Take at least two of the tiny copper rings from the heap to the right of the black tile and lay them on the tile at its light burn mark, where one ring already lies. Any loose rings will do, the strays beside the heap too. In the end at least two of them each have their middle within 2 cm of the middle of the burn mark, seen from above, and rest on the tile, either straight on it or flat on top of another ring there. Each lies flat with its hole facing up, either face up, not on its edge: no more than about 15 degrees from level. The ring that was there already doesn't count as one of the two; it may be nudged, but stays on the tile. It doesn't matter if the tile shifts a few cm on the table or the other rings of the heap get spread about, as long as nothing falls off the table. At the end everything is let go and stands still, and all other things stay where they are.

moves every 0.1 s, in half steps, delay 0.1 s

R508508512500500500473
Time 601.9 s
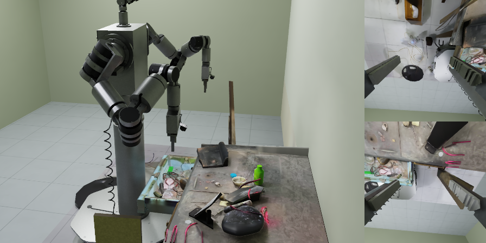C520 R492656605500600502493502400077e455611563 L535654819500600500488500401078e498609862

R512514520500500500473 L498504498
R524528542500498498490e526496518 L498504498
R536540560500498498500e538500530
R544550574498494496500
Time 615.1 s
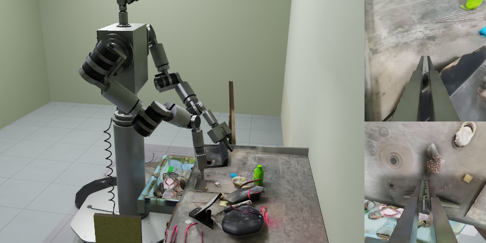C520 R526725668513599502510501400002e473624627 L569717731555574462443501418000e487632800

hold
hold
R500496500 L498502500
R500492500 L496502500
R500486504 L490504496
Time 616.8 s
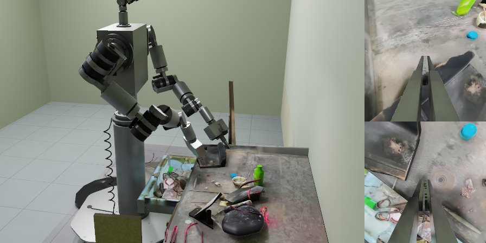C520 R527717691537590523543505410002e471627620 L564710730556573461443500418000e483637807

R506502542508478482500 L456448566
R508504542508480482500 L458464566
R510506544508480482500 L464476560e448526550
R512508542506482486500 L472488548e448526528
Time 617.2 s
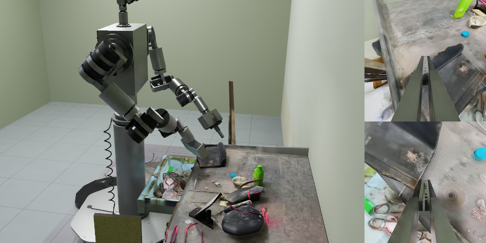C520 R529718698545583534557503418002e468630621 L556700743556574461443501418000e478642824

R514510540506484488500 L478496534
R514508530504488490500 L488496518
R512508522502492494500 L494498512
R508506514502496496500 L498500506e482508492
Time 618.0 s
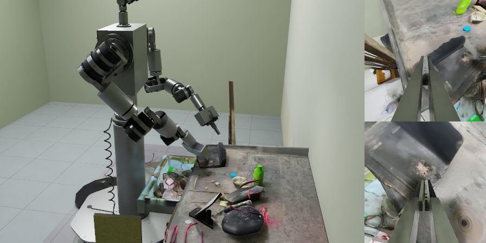C520 R533721707548577542566500425003e465632628 L552699750555574462443501418000e469646828

hold
R502500502
R502500504
R502500506
R504500508
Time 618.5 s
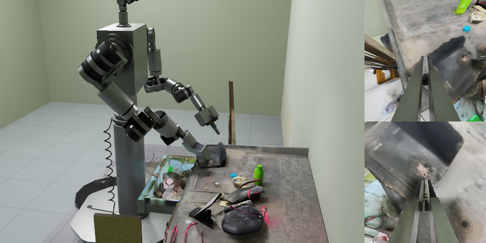C520 R534720707548576542566500425003e465632630 L552699750555574462443501418000e469646828

R506502510500502498500
R506502512
R502502512502502500500
R506502512502504500500
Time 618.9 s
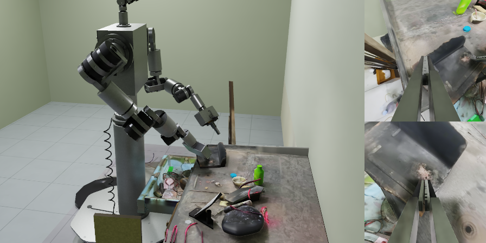C520 R535721709550576542565500424003e464632634 L552699750555574462443501418000e469646828

R506502510
R504500512500504498500
R504502510
R502502512502502498500
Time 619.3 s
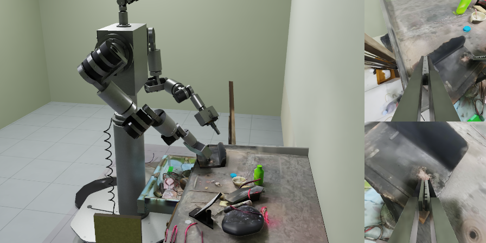C520 R536721711552575541563499422003e462631638 L552699750555574462443501418000e469646828

R506502508
R502504510500502500500e500492522
R502502510e500492522
R506500508500500498500
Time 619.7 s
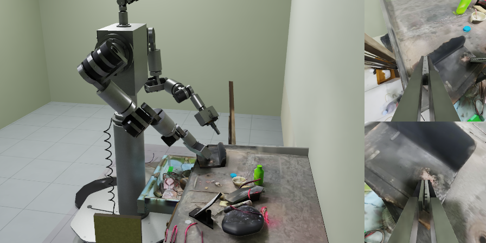C520 R536722713552575540561500421003e460631643 L552699750555574462443501418000e469646828

R504502506
R502504508
R502504506500502500500
R502500506e498496514
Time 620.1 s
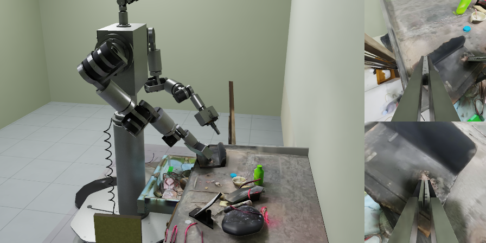C520 R537723714553575540561500420003e458630649 L552699750555574462443501418000e469646828

R502500502e504498502
R504502500
hold
hold
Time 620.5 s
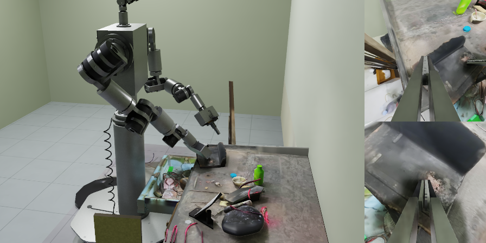C520 R536723716553575541561500421003e458629651 L552699750555574462443501418000e469646828

hold
hold
hold
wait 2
R500500500500500500514
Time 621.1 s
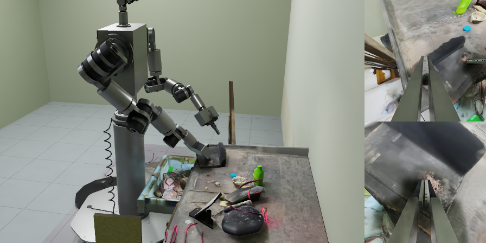C520 R537723716553575541561500421003e458629651 L552699750555574462443501418000e469646828

R500500502500500500506
R500498500
Re492502504
R494490492502502500507
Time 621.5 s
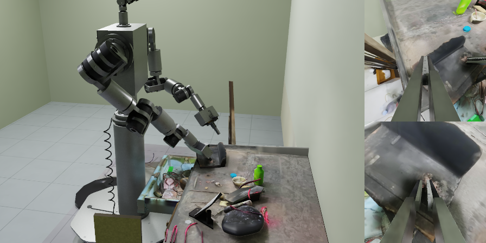C520 R538723714553575540561499421007e459630648 L552699750555574462443501418000e469646828

R492478480502504502507
R486470452500516508500e554512370
R500460418498532514500e552500382
R494478412496538520500
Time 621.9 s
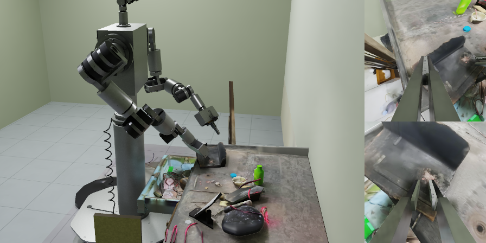C520 R534718707553578535552503415014e464631634 L552699750555574462443501418000e469646828

R486486420498542526500
R486492426498542528500
R486496430498542526500
R484500434498542526500
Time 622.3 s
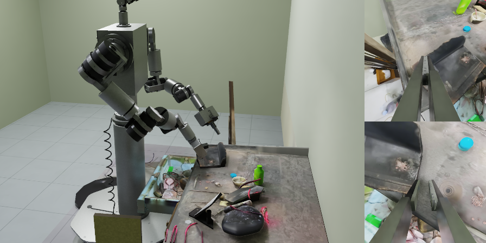C520 R532716693547586520526508404014e468630625 L552699750555574462443501418000e469646828

R484502438498540528500
R484502438498540528500
R482504436498542528500
R480512434498542530500
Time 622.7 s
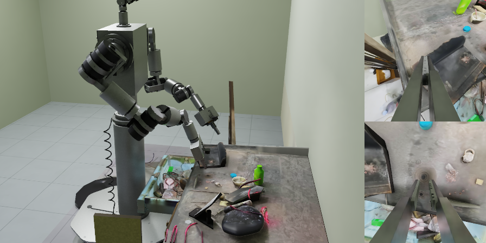C520 R529717676532595503488507401014e470628623 L552699750555574462443501418000e469646828

R478516432500540530500e516486494
R476522436500534524500e512490490
R478528440500528522500
R482532460502518516500
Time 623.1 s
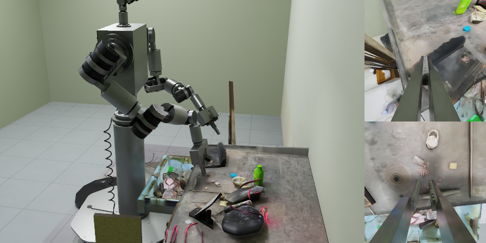C520 R526721662516599495461502408014e472627623 L552699750555574462443501418000e469646828

R484534480502508508500
R488524494
R490514504
R492506508
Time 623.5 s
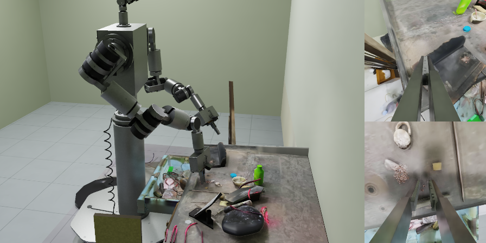C520 R526726657513599494456500410014e471627623 L552699750555574462443501418000e469646828

R492502508
R492502506
R492502506
R492502506
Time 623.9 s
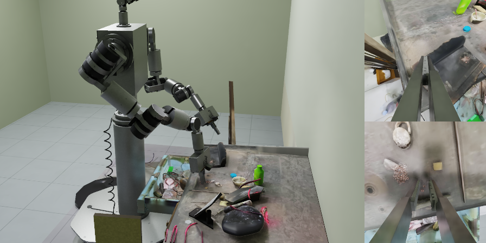C520 R525726657513599494456500410014e471627623 L552699750555574462443501418000e469646828

R496500504
R498500504
hold
hold
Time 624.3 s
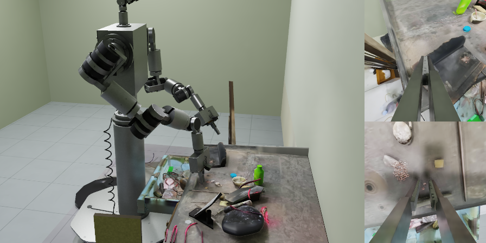C520 R525726658512599495457500410014e471627623 L552699750555574462443501418000e469646828

hold
R500502500
R500504500
R500506500
R500506500500500502500
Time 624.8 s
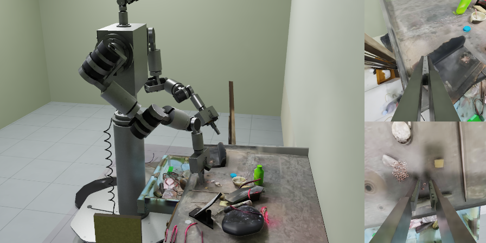C520 R525727658512599495457500410014e471627624 L552699750555574462443501418000e469646828

hold
R500502502
R500504500
R500506500
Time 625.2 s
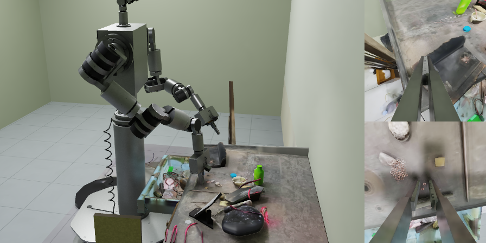C520 R525728658511599495457500410014e471627625 L552699750555574462443501418000e469646828

hold
Re508492498
Re508492496
hold
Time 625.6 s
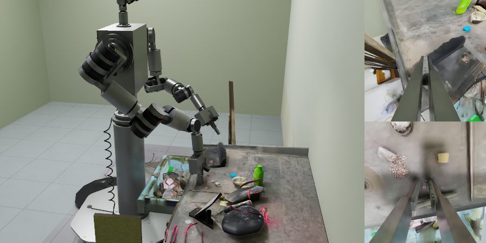C520 R524729660511599496457501410014e471627626 L552699750555574462443501418000e469646828

hold
hold
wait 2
R498500502
R496500502
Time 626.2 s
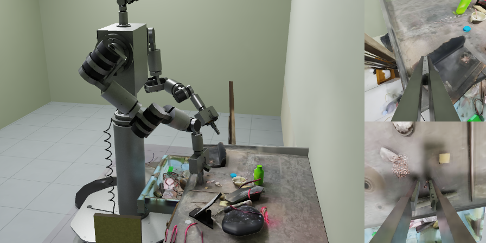C520 R524729659511599496457501410014e471627626 L552699750555574462443501418000e469646828

R498502500
R498504500
R498504502500500500495
R500502502500500500495
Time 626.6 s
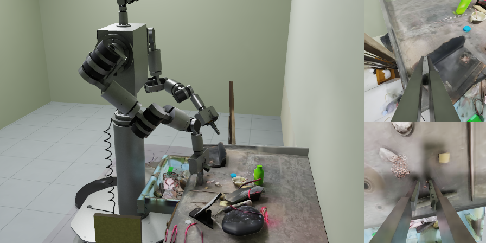C520 R524729659511599495457500410011e471627626 L552699750555574462443501418000e469646828

R500500502500500500495
R500500500500500500495
R500500500500500500495
hold
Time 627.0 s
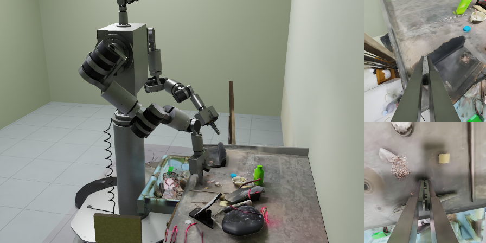C520 R524729659511599495457501410002e471627626 L552699750555574462443501418000e469646828

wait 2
R500496500
R500492500500500500507
R500484504
R500476508500498498500
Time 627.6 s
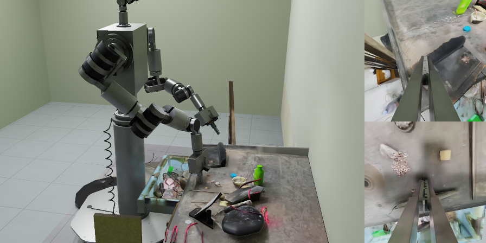C520 R523728660511599496457501410002e471627624 L552699750555574462443501418000e469646828

R502470528502486492500
R502468546502476486500
R502474556502470482500
R502480558502466480500
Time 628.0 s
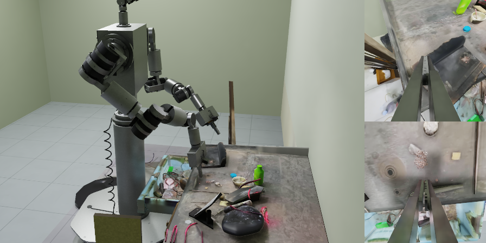C520 R524721669520598499472505404002e472627621 L552699750555574462443501418000e469646828

R502486556502466478500
R504488554502466478500
R504492552502466478500
R504494550502466478500
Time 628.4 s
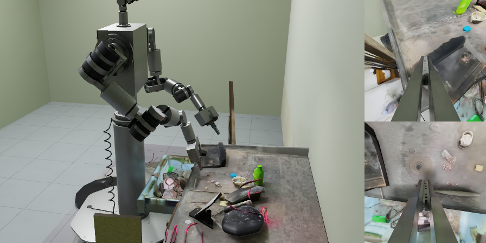C520 R525718681535593508498509400002e470628621 L552699750555574462443501418000e469646828

R504496550502464478500
R504496550502464478500
R506498552502464478500
R506500552502464478500e500500510
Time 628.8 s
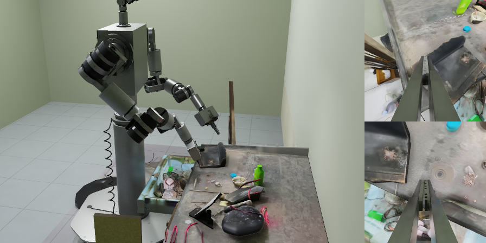C520 R526717692546586521526509404002e469630621 L552699750555574462443501418000e469646828

R508502554502466478500
R512502558500466478500
R514506554500470482500
R514508552502472484500
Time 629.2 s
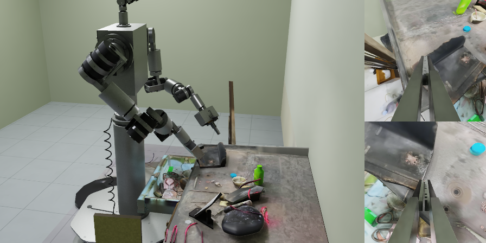C520 R529718702553578533549503413002e467630624 L552699750555574462443501418000e469646828

R516508540502480488500
R516508530502486492500
R512506518500492496500
R506504510
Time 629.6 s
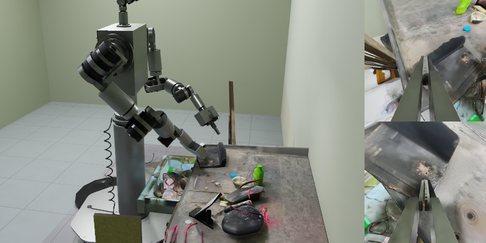C520 R532720708554574539558500419002e466631629 L552699750555574462443501418000e469646828

R502502504
hold
hold
hold
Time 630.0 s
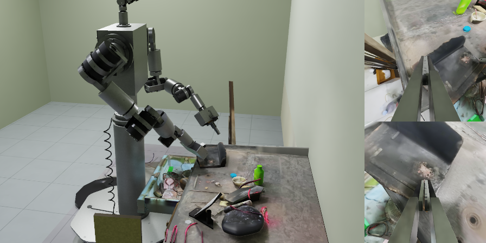C520 R532720709554575539559500419002e466631631 L552699750555574462443501418000e469646828

hold
R502500502
R504500502
R504500504
R506502504
R508502506
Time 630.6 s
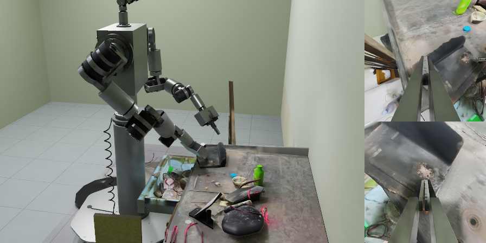C520 R533720709554575539559500419002e466631632 L552699750555574462443501418000e469646828

R508502506
R508502506500498502500
R508504506
R510502506
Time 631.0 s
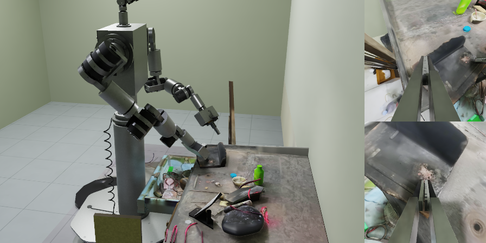C520 R535721710553575539559501419002e465630636 L552699750555574462443501418000e469646828

R508502506498500500500
R506504506
R506504506
R506504506500500502500e504490520
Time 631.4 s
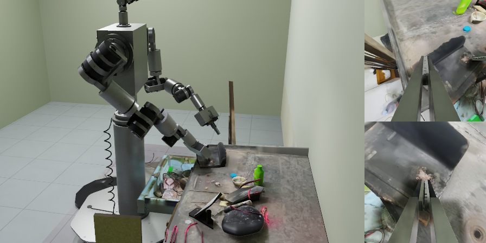C520 R536722711553575539559500419002e465629639 L552699750555574462443501418000e469646828

R506504504e504490520
R506502502
R502502504
R502502502
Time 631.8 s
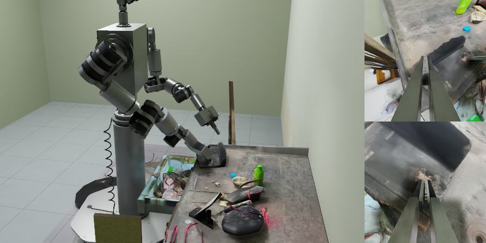C520 R537723712552576539559500419002e465628642 L552699750555574462443501418000e469646828

R502502502
hold
hold
hold
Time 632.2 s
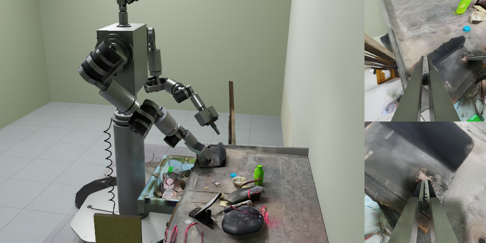C520 R537723712552576539559500419002e464628644 L552699750555574462443501418000e469646828

hold
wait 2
R500500500498500500514
R500500500498500500506
hold
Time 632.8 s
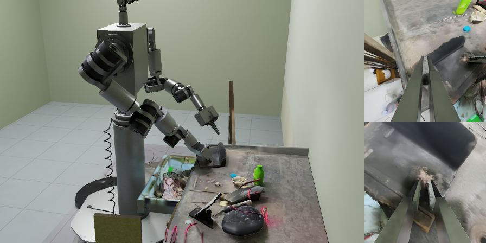C520 R537724712552576538559500419009e464628644 L552699750555574462443501418000e469646828

R500498500
R498488496500500500507
R494480494500500500507
R486468482
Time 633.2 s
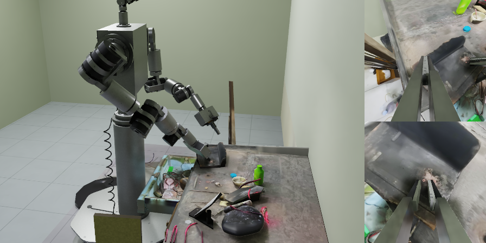C520 R535721713552576539559501420014e467627639 L552699750555574462443501418000e469646828

R472462476
R476474472
R478492476e512496462
R484500486
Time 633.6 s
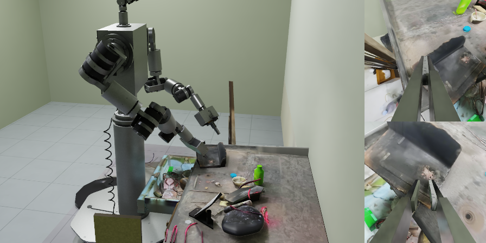C520 R530716709552576539559501420014e471626628 L552699750555574462443501418000e469646828

R494502490
R496502494
hold
hold
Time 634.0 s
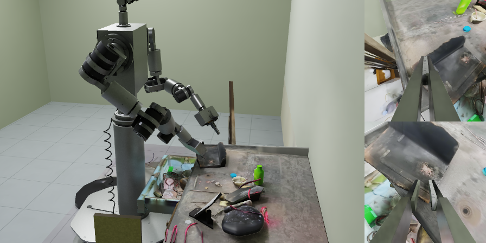C520 R529716708552576539560500420014e472626626 L552699750555574462443501418000e469646828

hold
hold
hold
hold
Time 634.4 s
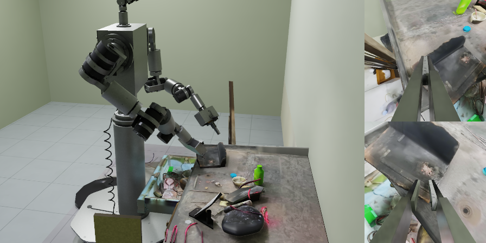C520 R529716708552576539560500420014e472626626 L552699750555574462443501418000e469646828

hold
hold
hold
hold
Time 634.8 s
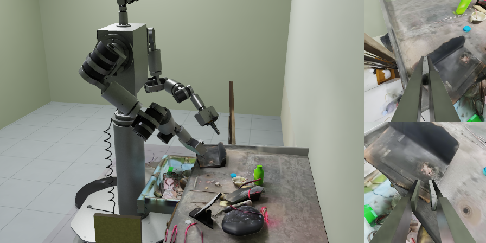C520 R529716708552576539560500420014e472626626 L552699750555574462443501418000e469646828

hold
hold
hold
hold
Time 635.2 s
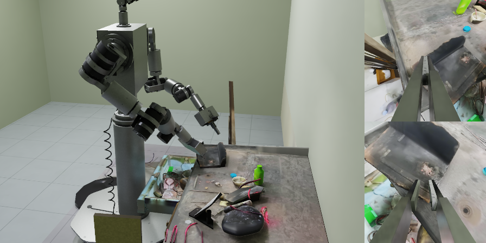C520 R529716708552576539560500420014e472626626 L552699750555574462443501418000e469646828

done
